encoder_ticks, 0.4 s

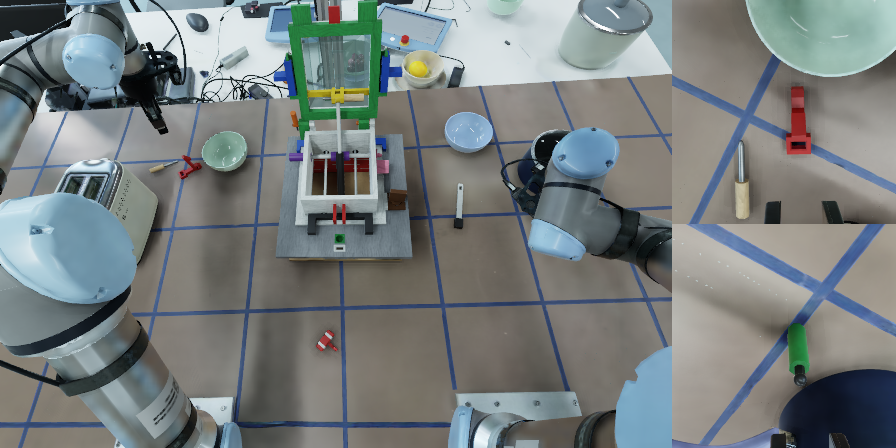R joints 71 -80 123 -158 -108 -145, 540 -506 133, 26 -42 -87, 85 53 0, 23. L joints -78 -128 -59 -84 99 74, 749 444 196, -5 16 -99, -87 -49 -3, 21. Camera 182 -28 795, 41 4 -91, -2 -100 -6
2854,1137,3447,251,822,402,23,1162,588,1380,1092,3172,2892,21

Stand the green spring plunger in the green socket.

2854,1136,3448,249,822,402,22,1174,567,1323,1157,3169,2915,21
